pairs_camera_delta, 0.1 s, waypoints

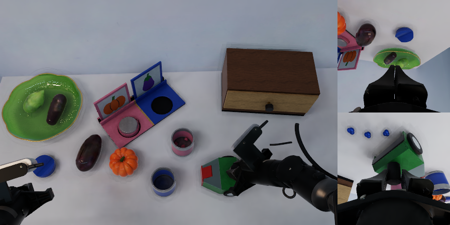R 174 150 808, -37 12 92, -69 63 -36, 24. L -307 167 672, -10 -18 98, -96 28 -5, 0. Camera 855, -2 -49 -87

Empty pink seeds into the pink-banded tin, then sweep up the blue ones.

R: position x=+24 y=+14 z=+6 rotation rx=-2.1 ry=+0.9 rz=+0.6 grip=-15 | L: position x=+0 y=+0 z=+0 rotation rx=+0.4 ry=+0.3 rz=-0.2
